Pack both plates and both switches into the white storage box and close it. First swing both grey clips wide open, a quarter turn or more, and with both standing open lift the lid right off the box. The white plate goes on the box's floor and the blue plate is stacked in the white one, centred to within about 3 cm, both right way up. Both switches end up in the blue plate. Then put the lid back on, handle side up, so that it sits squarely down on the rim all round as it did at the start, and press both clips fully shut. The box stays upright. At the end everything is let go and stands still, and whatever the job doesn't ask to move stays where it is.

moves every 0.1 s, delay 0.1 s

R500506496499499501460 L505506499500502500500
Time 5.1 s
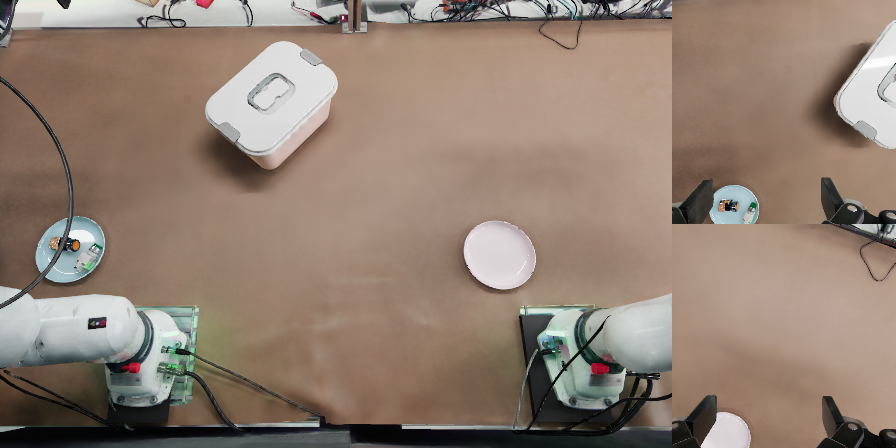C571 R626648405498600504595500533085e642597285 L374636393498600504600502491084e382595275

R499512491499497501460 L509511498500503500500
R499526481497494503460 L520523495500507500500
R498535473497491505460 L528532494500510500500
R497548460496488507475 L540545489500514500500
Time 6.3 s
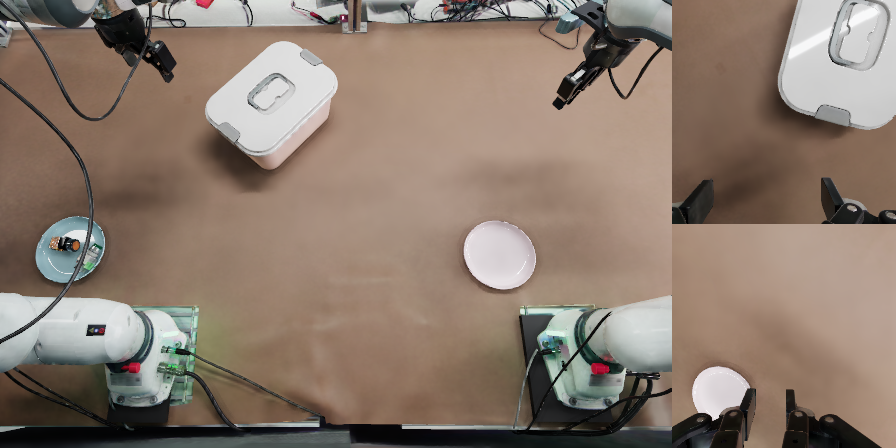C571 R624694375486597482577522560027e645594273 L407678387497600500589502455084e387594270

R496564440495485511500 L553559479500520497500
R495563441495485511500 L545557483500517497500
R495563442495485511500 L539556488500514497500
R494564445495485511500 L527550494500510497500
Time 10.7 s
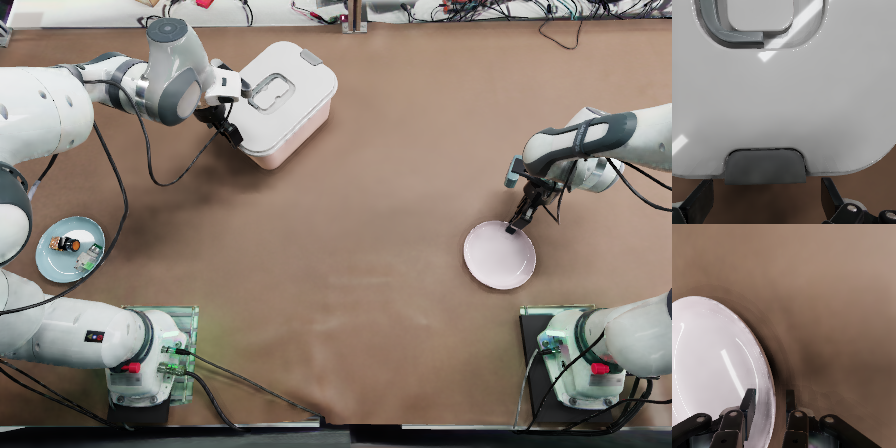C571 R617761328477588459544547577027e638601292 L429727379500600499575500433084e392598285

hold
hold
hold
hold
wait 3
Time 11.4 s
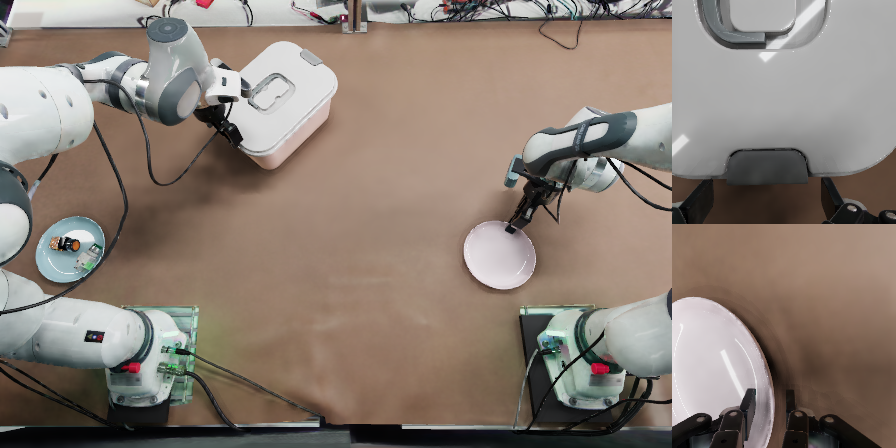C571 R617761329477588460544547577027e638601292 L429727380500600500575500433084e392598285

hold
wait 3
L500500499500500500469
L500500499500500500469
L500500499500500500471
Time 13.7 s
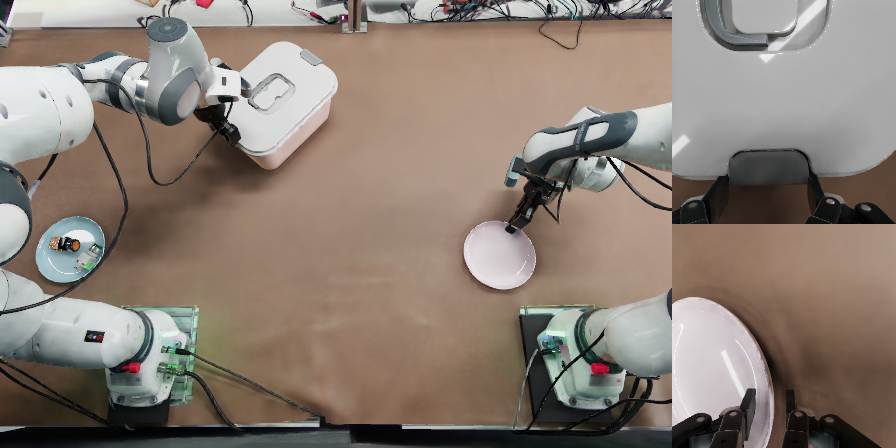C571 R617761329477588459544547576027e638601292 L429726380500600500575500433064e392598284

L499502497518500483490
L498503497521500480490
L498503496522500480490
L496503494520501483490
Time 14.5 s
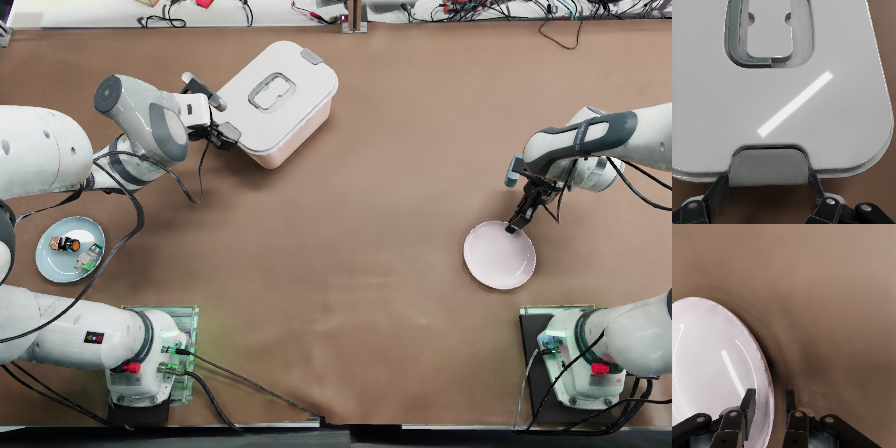C571 R617761329477588459544547576027e638601292 L430727381531590531575497433064e391596276

L495505494511500493490
L495505495511500494490
L495505496508500496490
L495505497504501499490
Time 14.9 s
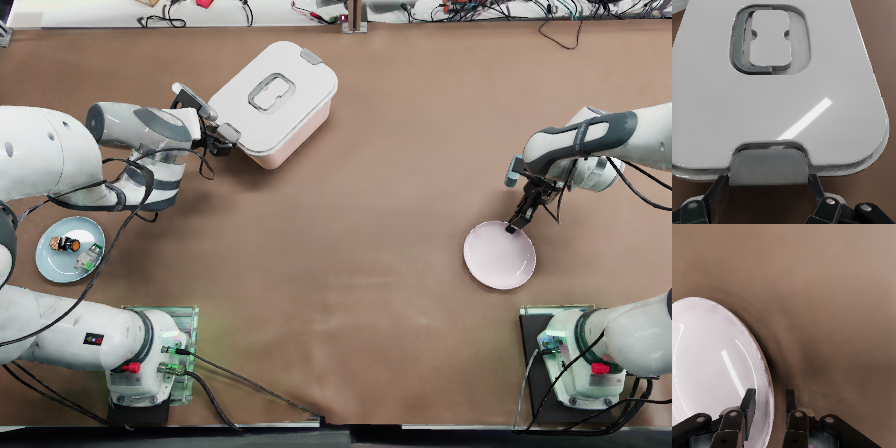C571 R617761329477588459544547576027e638601292 L430727380539582541575498434064e392596276

L495505497
L495505497
L495505497
L495505497
L495505497
L495505497
L495505497501501501518
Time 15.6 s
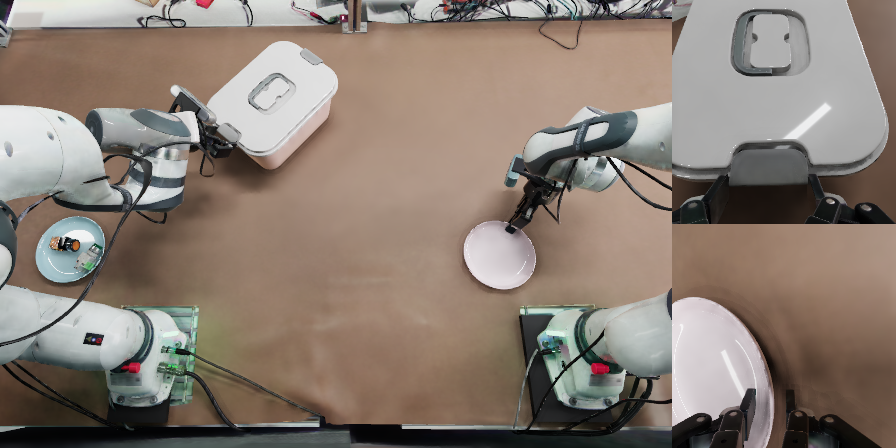C571 R617761329477588459544547576027e638601292 L430727380540581543575498434064e392596276

L495505497501501501518
L495505497501501501518
L495504498501500500507
L495503498
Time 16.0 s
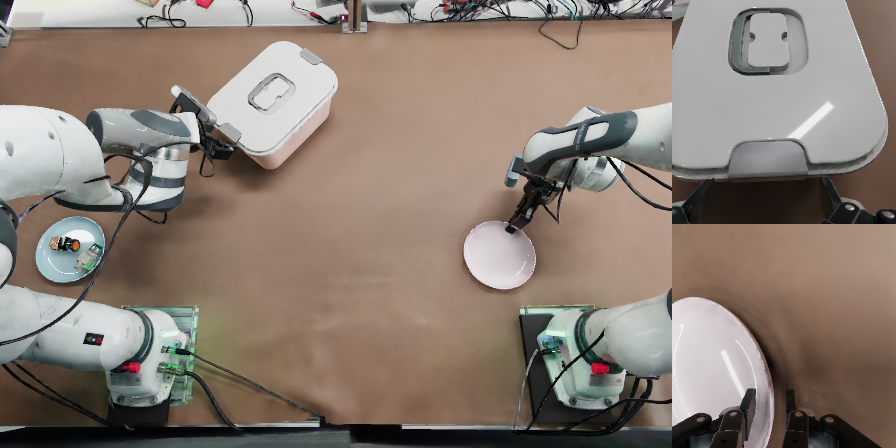C571 R617761329477588459544547576027e638601292 L430728379540581543574499433082e392596276

L496501499
L498500499
hold
L501499498
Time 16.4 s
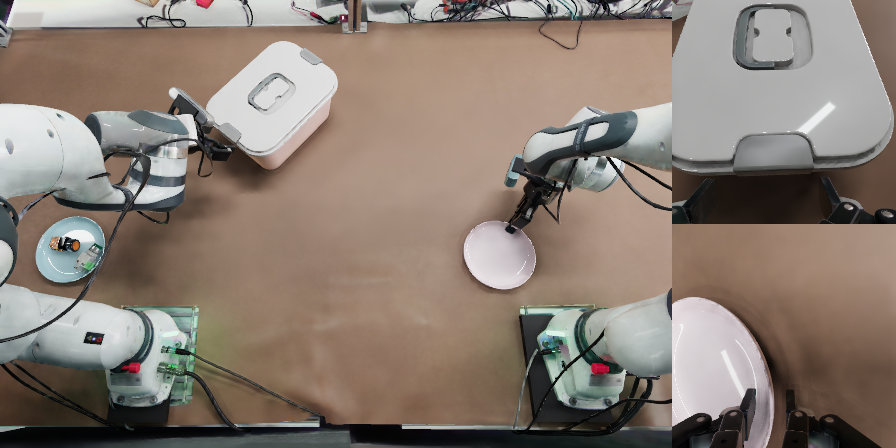C571 R617761329477588459544547576027e638601292 L428728379539581543575499433081e392596276

L501499499
hold
hold
hold
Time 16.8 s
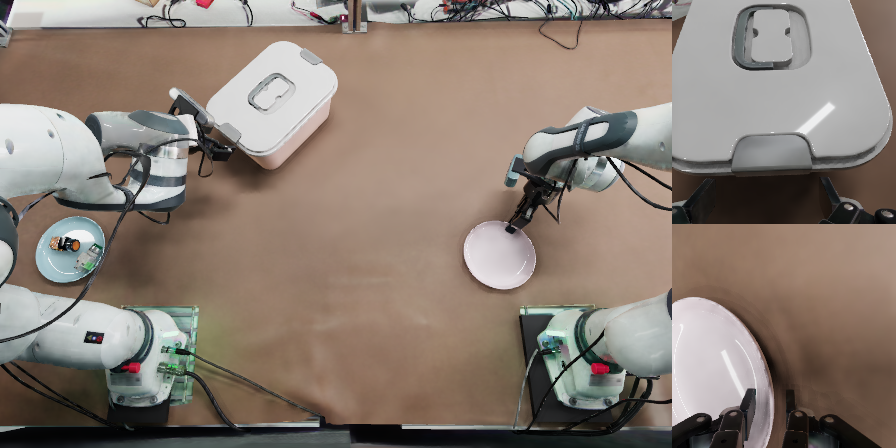C571 R617761329477588459544547576027e638601292 L428728379540581543575499433081e392596276

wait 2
L500491499
L500483499
L500478499497500503500
L501473498493500506500
L501476497490499508500
L499482493489499510500
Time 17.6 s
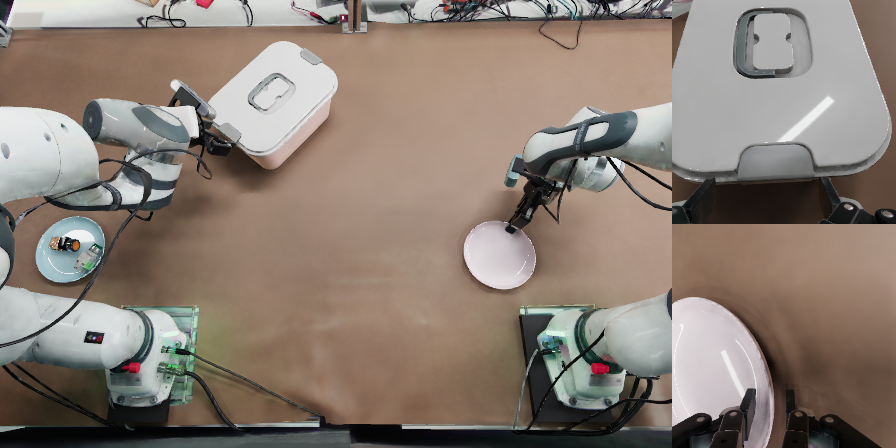C571 R617761329477588459544547576027e638601292 L429725381537584540574499432081e392595274

L499487492487499511500
L497491492489498511500
L496491493485498515500
L498489496480498519500
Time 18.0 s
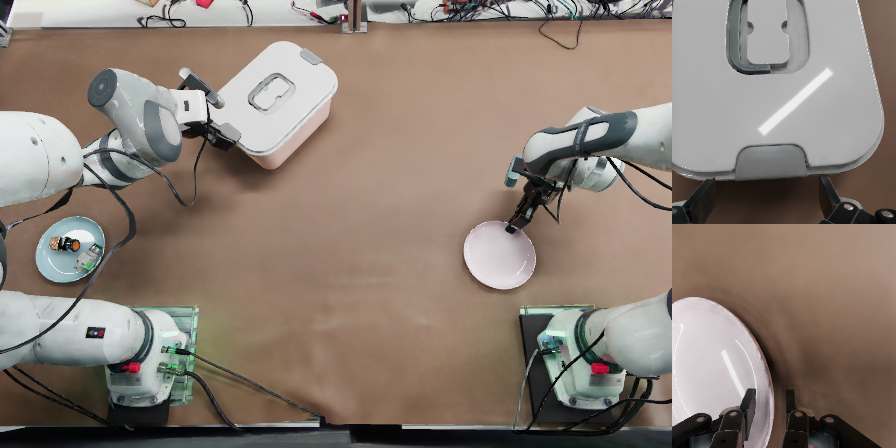C571 R617761329477588459544547576027e638601292 L429723379526593526573498432081e391595272

L500486500476497523500
L500484507475497525500
L502488513476497525500
L504495517475498525500
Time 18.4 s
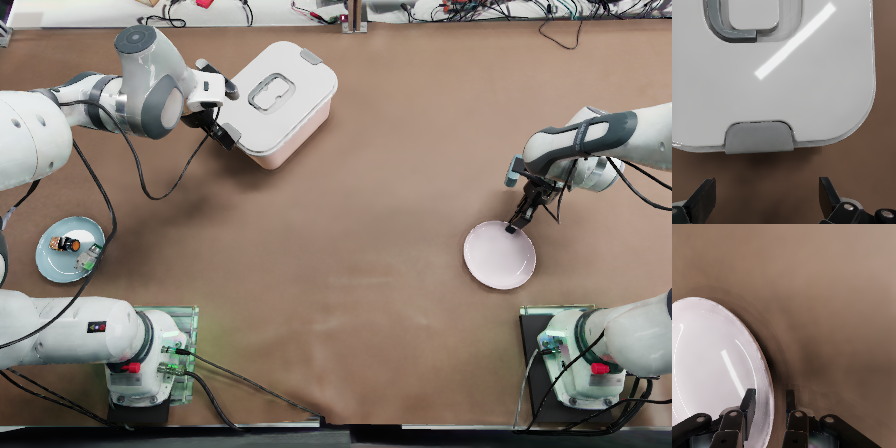C571 R617761329477588459544547576027e638601292 L428718374506600503574498433081e391595274

L505502520477498523500
L506506521480498521500
L506508522486498517500
L504507520491498514500
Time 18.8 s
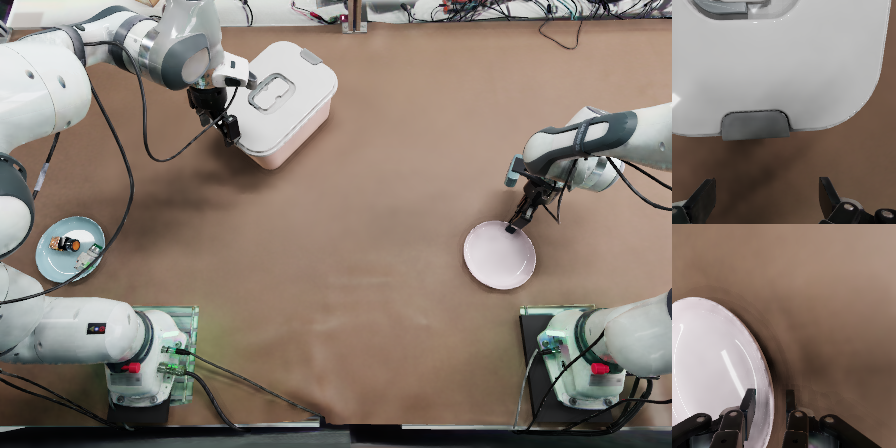C571 R617761329477588459544547576027e638601292 L429716374486596477574495433081e392600290

L502504518496498511500
L499501516500498509500
L497500514502499507500
L496499513504499507500
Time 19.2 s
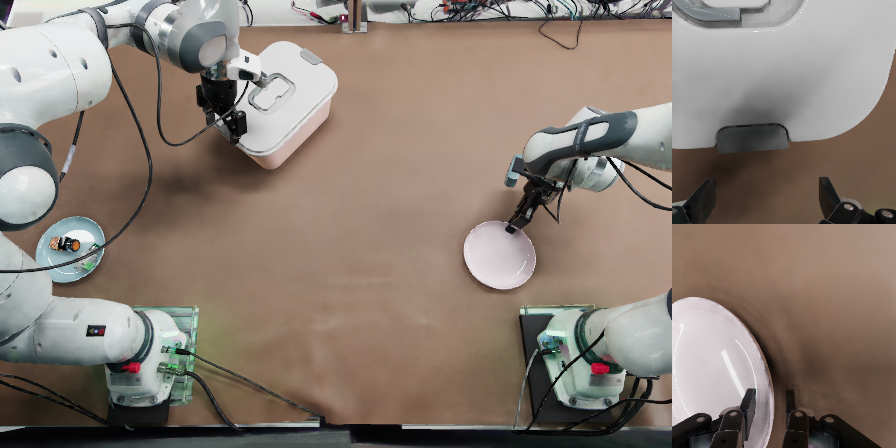C571 R617761329477588459544547576027e638601292 L430718376481593468575493434081e393606299

L496500512504499507500
L496500512504499507500
L498501510503499505500
L499502508502499503500
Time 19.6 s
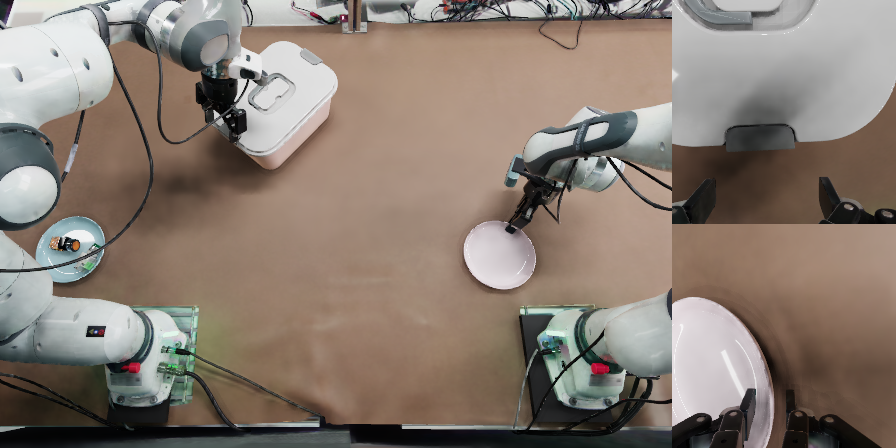C571 R617761329477588459544547576027e638601292 L430717377478593470575497434081e394606300

L499503505
L498502503
L498501501
hold
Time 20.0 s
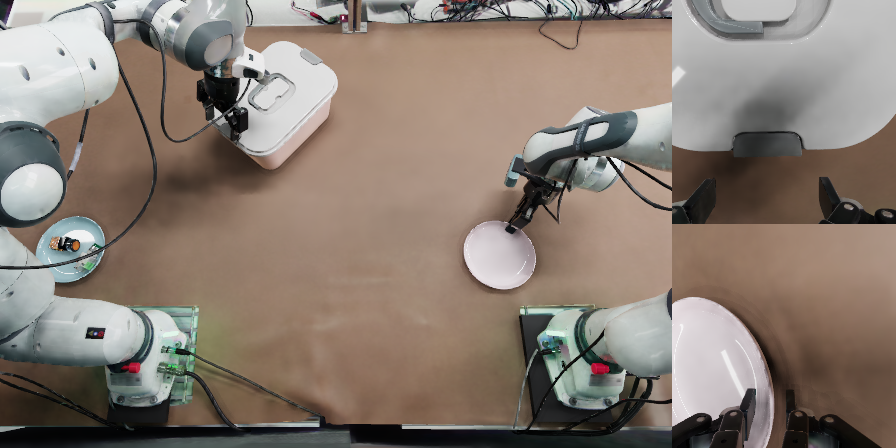C571 R617761329477588459544547576027e638601292 L429718379476593471576500435081e394607301

hold
L500498499
L500499498
L500499498
L500499498
L500499498
L500499498
L500499498
L500499498
L500499498
L500499498
L500499498
L500499498
L500504498
L500510499
L500517499
L501523501500501500500
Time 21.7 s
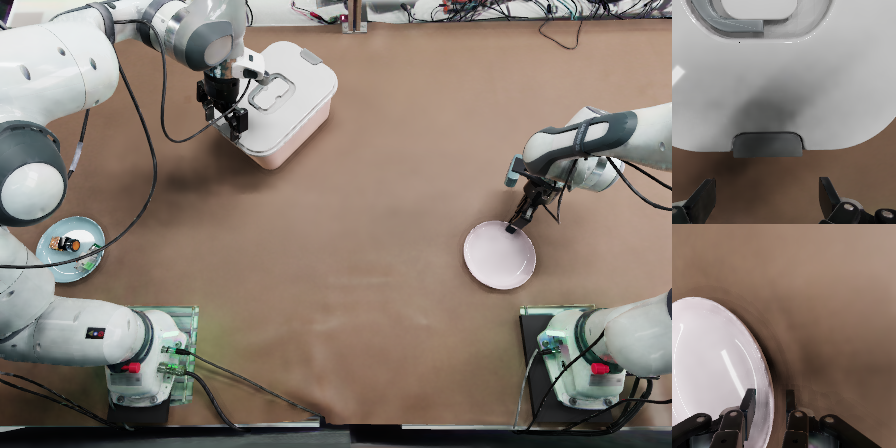C571 R617761329477588459544547576027e638601292 L429719378476592471576499435081e394607301

L501524504
L502523506
L502519508
L502515508
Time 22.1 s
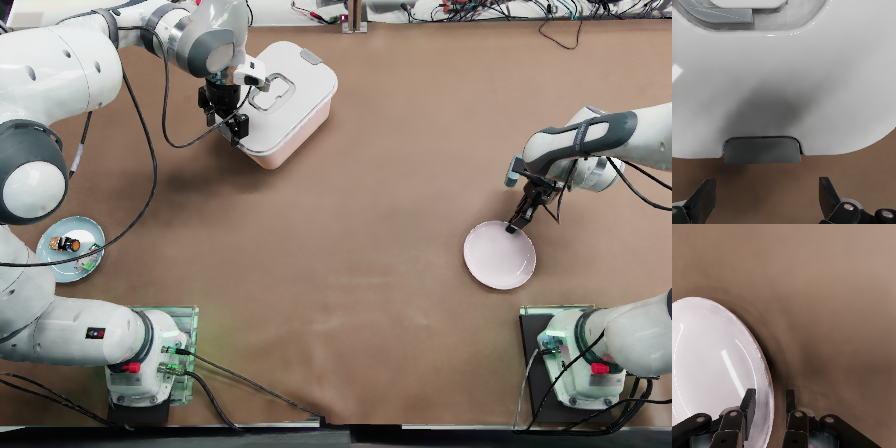C571 R617761329477588459544547576027e638601292 L429722377475592470575499434081e394608302

L502512508
L502510508
L502509508
L502509508
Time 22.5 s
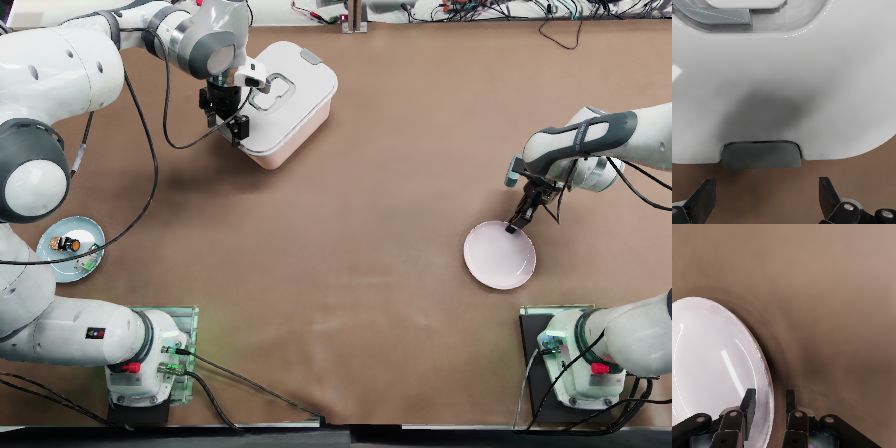C571 R617761329477588459544547576027e638601292 L429723377475592470575499434081e395608303

L502509507
L501507505
L501504503
L501500503
